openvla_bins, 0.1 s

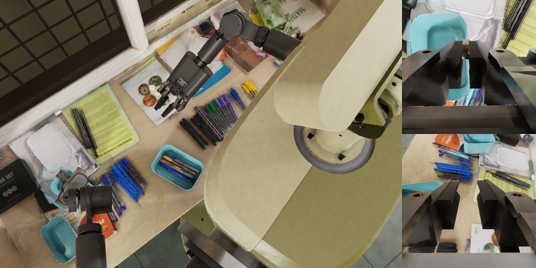R -121 -78 1093, -59 61 53, -71 -71 3, 19. L -423 145 1160, -33 -5 94, 59 -79 17, 6. Base. Camera 1287, 0 -30 -95

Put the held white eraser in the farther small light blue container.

128 128 128 128 128 128 69 122 133 127 126 122 130 0 128 128 128
